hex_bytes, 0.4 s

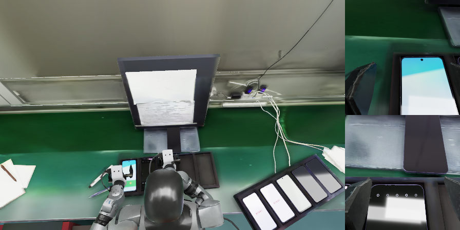R -36 1025 427, -7 57 82, 99 -3 11, 79. L -266 1011 365, -8 42 91, 100 0 9, 79. Camera 1086, -1 83 56, 100 2 0

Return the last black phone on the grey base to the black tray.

9698DCA427E07ED7CC000800800800800800800002
